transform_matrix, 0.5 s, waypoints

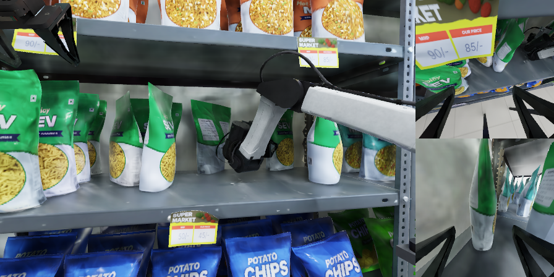R 559 -270 105, 48 -88 6, -88 -47 3, 98. L 199 277 277, 82 -16 -55, -19 -98 0, 97. Camera -150 64 156, 99 -16 -3, -16 -99 0
right matrix: -0.003 -0.880 0.475 0.559 0.072 -0.474 -0.878 -0.270 0.997 0.032 0.065 0.105; gripper: 0.098
left matrix: 0.538 -0.187 0.822 0.199 -0.102 -0.982 -0.156 0.277 0.837 0.001 -0.548 0.277; gripper: 0.097

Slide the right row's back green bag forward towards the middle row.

right matrix: -0.007 -0.877 0.480 0.590 0.078 -0.479 -0.875 -0.324 0.997 0.031 0.072 0.111
left matrix: 0.539 -0.187 0.822 0.200 -0.102 -0.982 -0.157 0.277 0.836 0.001 -0.548 0.277; gripper: 0.098
